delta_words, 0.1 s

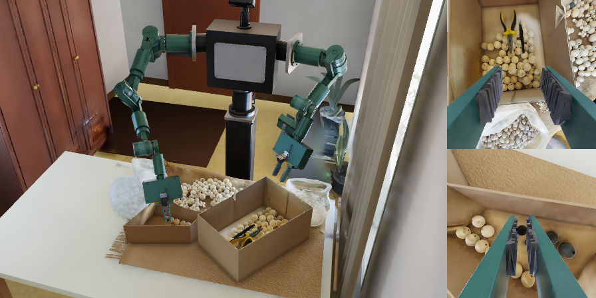R -228 1225 1292, 15 87 -47, -98 7 -19, 10. L 225 1072 1375, -40 88 -25, -55 -1 84, 40. Camera 1335, 0 56 83, 100 0 0

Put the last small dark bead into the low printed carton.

R left 4 down 34 away 2 tipaway 1 close 10 L down 2 away 1 tipaway 0 open 1
